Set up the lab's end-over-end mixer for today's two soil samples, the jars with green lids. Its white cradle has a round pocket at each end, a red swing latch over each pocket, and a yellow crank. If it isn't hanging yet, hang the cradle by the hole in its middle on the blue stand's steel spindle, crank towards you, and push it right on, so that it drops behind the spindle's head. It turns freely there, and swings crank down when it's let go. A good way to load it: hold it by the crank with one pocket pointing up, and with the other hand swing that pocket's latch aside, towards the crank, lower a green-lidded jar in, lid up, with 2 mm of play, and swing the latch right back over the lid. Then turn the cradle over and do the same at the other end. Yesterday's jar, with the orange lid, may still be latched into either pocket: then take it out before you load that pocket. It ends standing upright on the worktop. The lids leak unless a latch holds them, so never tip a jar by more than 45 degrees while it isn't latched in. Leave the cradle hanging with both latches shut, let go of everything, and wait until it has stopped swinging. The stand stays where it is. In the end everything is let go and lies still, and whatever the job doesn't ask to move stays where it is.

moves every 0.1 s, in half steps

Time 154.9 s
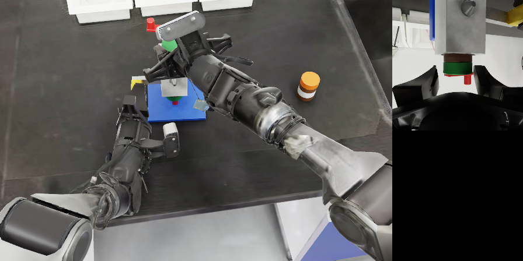C558 R489656393456539581412501452046 L474674380510499600501400499020

R498498500500498500507
R498496500
R498496500
R498496500
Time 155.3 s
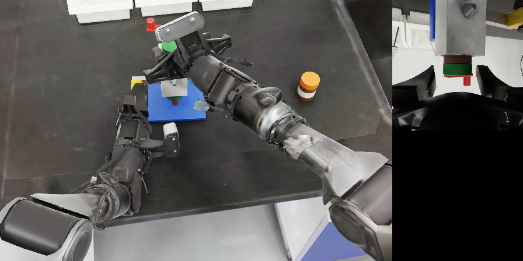C558 R489656393456540580413502451053 L474674380510499600501400499020

R500470498
R503442494502502502500
R505424495504500503500
R503412494503498505500
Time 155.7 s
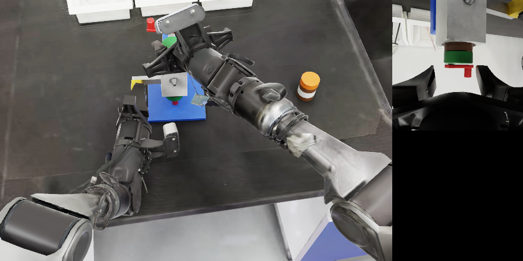C558 R490652393456541580412501452053 L474674380510499600501400499020

R481430509511488510500
R466456526518480515500
R456480538524478517500
R456498542526482516500
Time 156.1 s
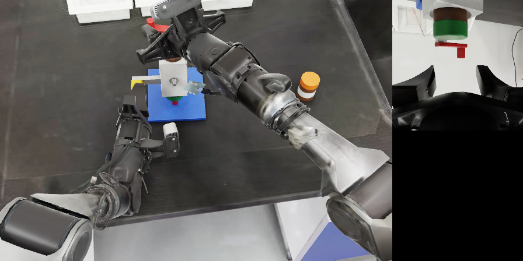C558 R485644395447533579417500444053 L474674380510499600501400499020

R465496532520488513500
R472488524516494512500
R477478523514496512500
R481474522514498514500
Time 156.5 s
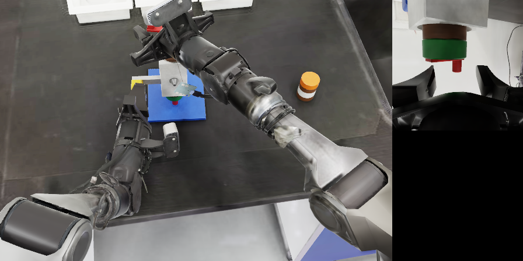C558 R479649401442526577420502440053 L474674380510499600501400499020

R488474514511498512500
R492476513509498511495
R492474513509498509495
R492474515507500509495
